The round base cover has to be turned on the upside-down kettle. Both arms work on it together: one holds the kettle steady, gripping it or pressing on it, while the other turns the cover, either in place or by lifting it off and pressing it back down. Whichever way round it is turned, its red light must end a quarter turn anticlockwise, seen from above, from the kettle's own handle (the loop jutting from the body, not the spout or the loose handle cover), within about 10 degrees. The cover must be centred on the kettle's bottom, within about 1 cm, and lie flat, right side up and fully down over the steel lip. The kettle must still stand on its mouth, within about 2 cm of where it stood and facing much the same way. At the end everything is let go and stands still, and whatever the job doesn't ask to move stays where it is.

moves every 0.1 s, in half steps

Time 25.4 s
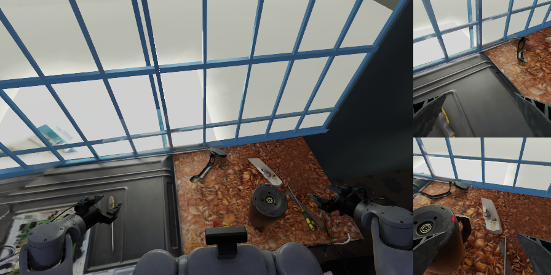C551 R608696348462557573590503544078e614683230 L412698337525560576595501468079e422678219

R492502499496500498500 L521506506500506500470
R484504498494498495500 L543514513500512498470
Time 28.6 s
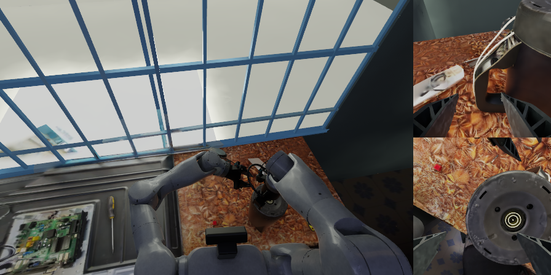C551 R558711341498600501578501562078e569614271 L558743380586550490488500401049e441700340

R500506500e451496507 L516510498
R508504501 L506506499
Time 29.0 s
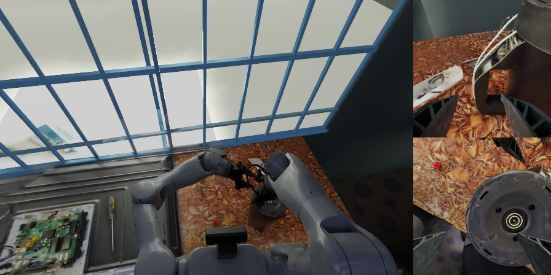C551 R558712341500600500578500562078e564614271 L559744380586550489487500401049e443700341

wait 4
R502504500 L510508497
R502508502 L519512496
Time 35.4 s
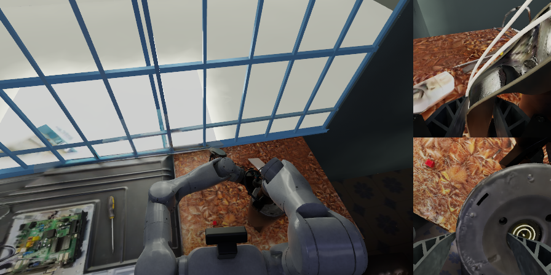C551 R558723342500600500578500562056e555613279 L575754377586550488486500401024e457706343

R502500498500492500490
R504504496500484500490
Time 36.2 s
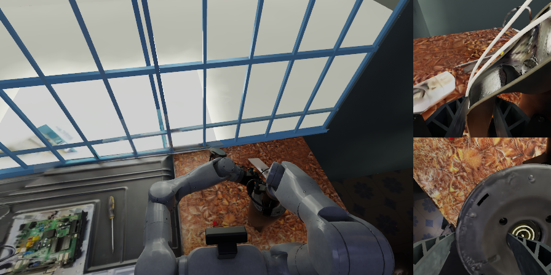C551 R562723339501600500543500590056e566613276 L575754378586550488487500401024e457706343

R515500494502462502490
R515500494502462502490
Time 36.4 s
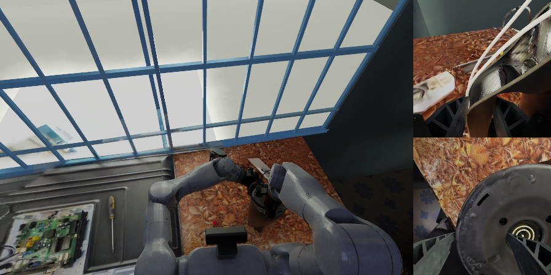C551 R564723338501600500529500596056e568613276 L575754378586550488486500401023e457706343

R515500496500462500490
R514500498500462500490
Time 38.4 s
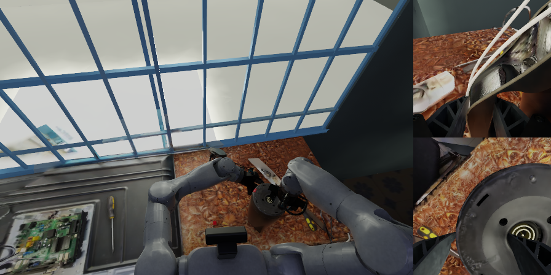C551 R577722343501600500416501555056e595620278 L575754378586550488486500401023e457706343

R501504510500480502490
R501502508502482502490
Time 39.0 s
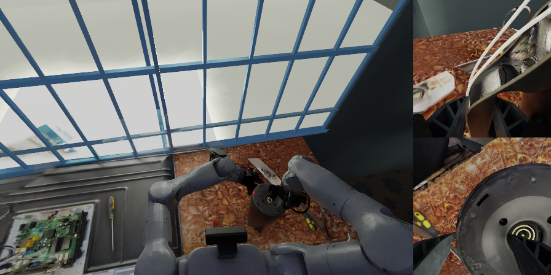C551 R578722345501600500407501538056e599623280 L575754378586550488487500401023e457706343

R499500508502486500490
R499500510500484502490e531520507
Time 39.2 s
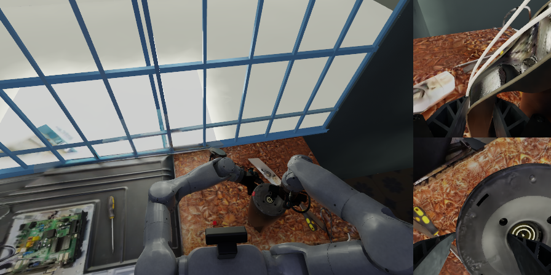C551 R579722345501600500405501533056e601624280 L575754378586550488487500401023e457706343

R499500510500484502490e535522510
R497500510500484502490
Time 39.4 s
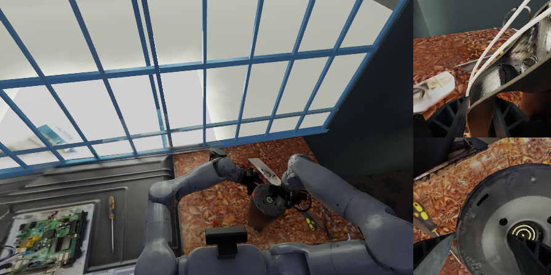C551 R579722346501600500404501527056e604626281 L575754378586550488487500401023e457706343

R497498508502488502490
R497500506502490502490
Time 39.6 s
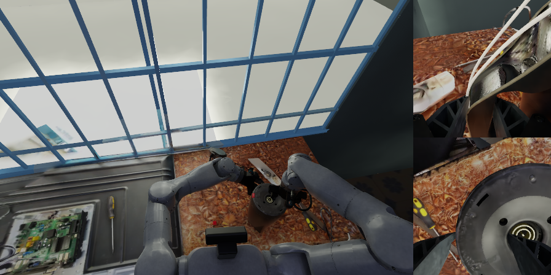C551 R579722347501600500403501523056e606627282 L575754378586550488486500401023e457706343

R497500508502488502490
R497498506500492502490
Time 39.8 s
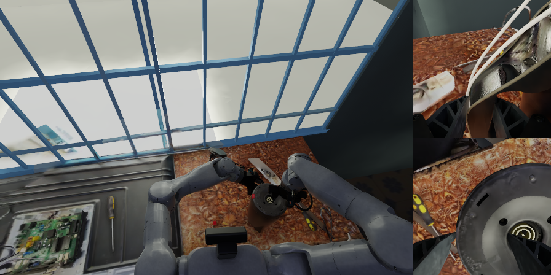C551 R579722347501600500402501519056e607628282 L575754377586550488486500401023e457706343

R498498504e514510504
R498500504e512508501
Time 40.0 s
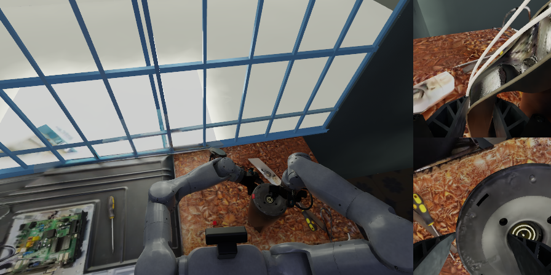C551 R579722347501600500402501518056e608629282 L575754377586550488486500401023e457706343

R496500504
R500500500
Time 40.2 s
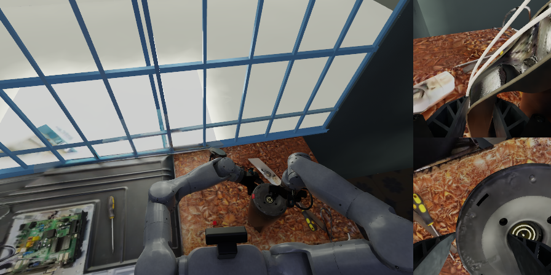C551 R579722347501600500402501518056e608629282 L575754377586550488486500401023e457706343

hold
hold
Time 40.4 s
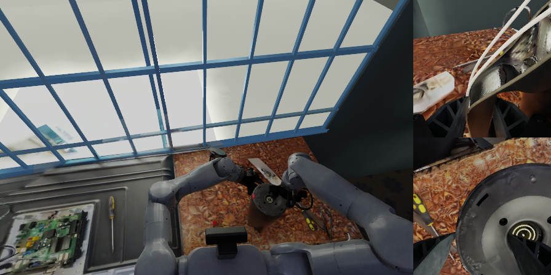C551 R579722347500600500402500518056e609629282 L575754377586550488486500401023e457706343

hold
hold
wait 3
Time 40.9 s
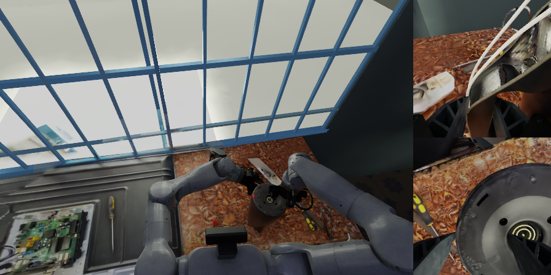C551 R579722347500600500402500518056e609629282 L575754377586550488486500401023e457706343

R500498500500500498523
R500498500500500498523
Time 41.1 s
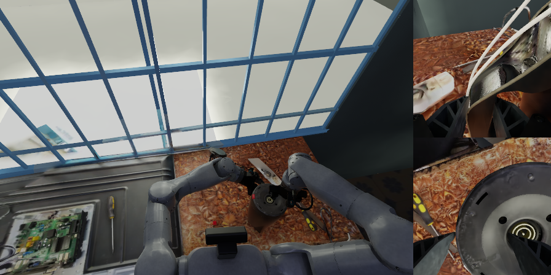C551 R579722347500600500402500518066e608629282 L575753377586550488486500401023e457706343

R500494500498498500519
R498492498 L495502508
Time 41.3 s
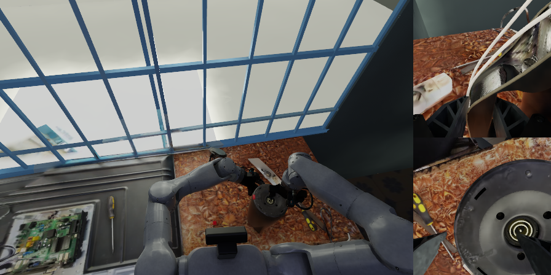C551 R579722347500600500402500518077e608629282 L576753377586549487486500401023e457706343

R500474500e503502492 L495502508
R502458500e500500484 L497502506
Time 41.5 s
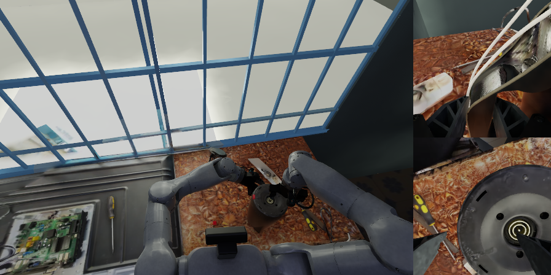C551 R579719347500600499402500518077e608629281 L576753377586550487486500401023e457706343

R500444504 L497502506
R502438502 L498502504
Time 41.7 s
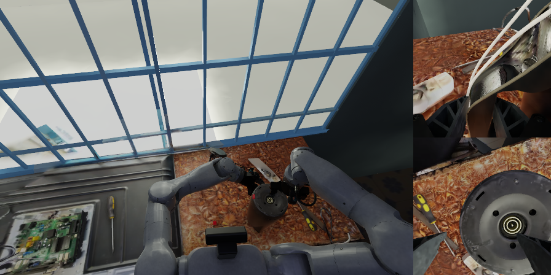C551 R578713347499600498402499517077e607628279 L575753377586550488486500401023e457706343

R504450504
R506466505e509508493
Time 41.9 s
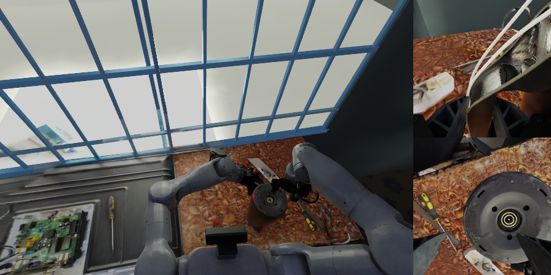C551 R579709347500600499402501518077e605627277 L575753377586549488486500401023e457706343

R504484500e520514500
R496496502
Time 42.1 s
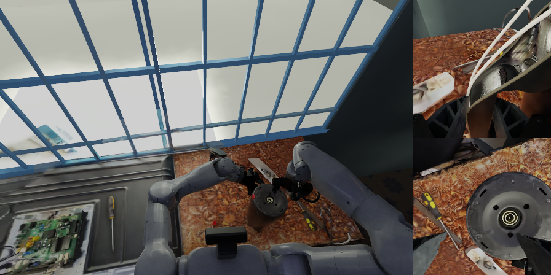C551 R579708347500600499402500518077e607628277 L575753377586549488486500401023e457706343

hold
hold
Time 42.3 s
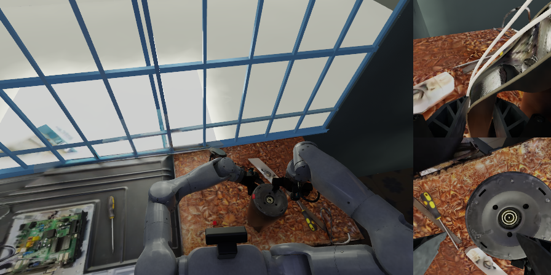C551 R579708347500600500402500518077e607628277 L575753377586549488486500401023e457706343

hold
L500502500500500500527
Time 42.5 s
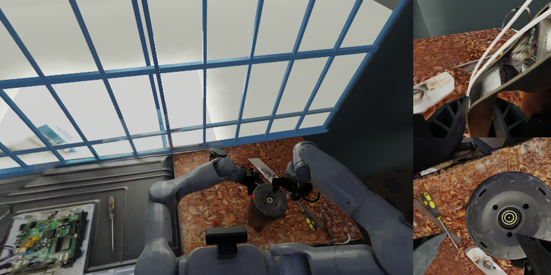C551 R579708347500600500402500518077e607628277 L575753377586549488486500401023e457706343

L500502500500500500527
L500502500500500502522
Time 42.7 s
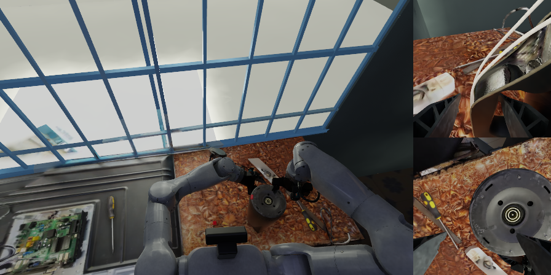C551 R579707347500600500402500518077e607628277 L575753377586549488486500401046e457706343

L498504500500500502505
hold
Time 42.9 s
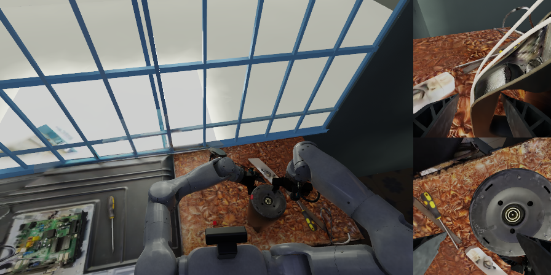C551 R579707347500600499402500518077e607628277 L575753377586550488486500401048e457706343

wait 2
L498498500
L496496500
L473486503
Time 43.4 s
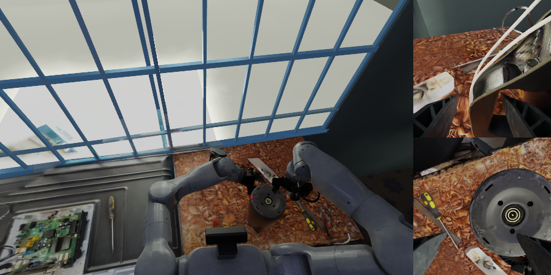C551 R579707347500600499402500518077e607628277 L574753377586550488486500401048e456705343

L453474509
L438464513
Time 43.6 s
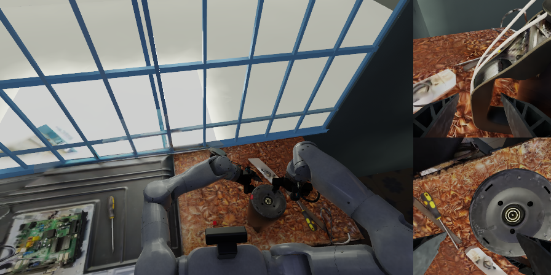C551 R579707347500600499402500518077e607628277 L569750378586550488486499401048e451704342

L434460513
L445468510
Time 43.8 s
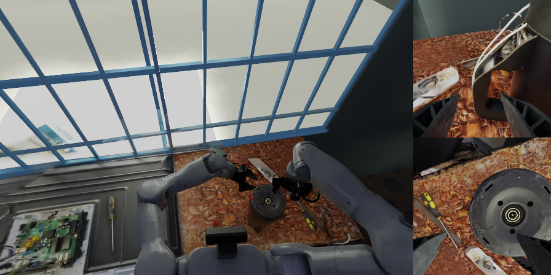C551 R579707347500600499402500518077e607628277 L563747379586550488486499401048e446702342

L459476510
L479486504
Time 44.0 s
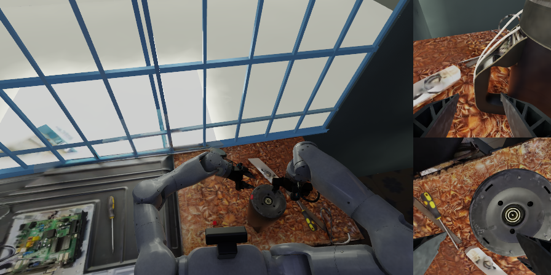C551 R579707347500600499402500518077e607628277 L560745380586550488486500401048e444701341

L492494503
hold
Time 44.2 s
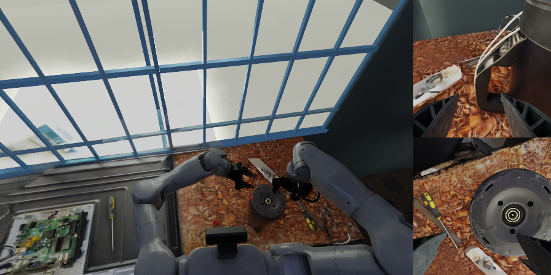C551 R579707347500600499402500518077e607628277 L559744380586550488486500401048e443701341

hold
hold
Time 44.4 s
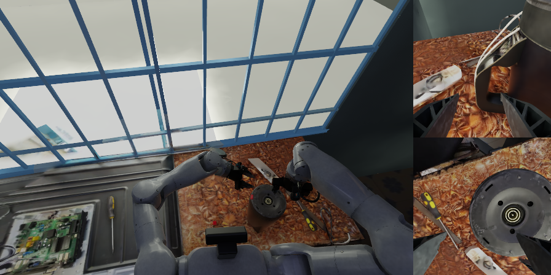C551 R579707347500600499402500518077e607628277 L559744380586550488486500401048e443701341

hold
hold
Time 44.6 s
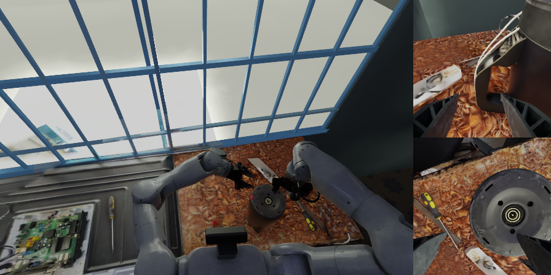C551 R579707347500600499402500518077e607628277 L559744380586550488486500401048e443701341

hold
hold
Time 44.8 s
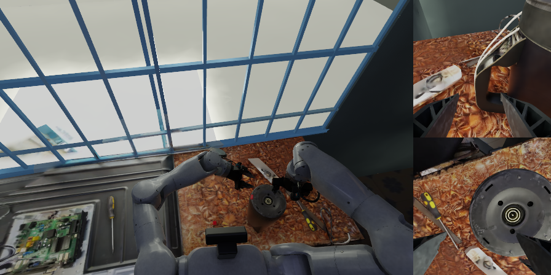C551 R579707347500600499402500518077e607628277 L559744380586550488486500401048e443701341

hold
hold
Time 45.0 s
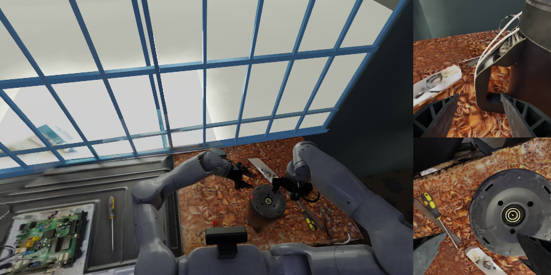C551 R579708347500600499402500518077e607628277 L559744380586550488486500401048e443701341

hold
hold
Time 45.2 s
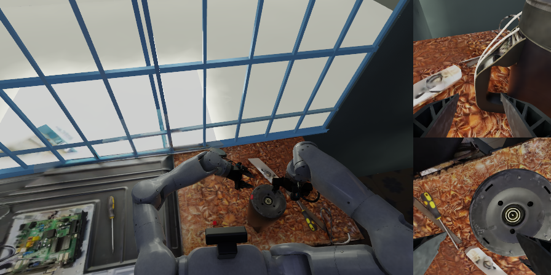C551 R579708347500600499402500518077e607628277 L559744380586550488486500401048e443701341

done
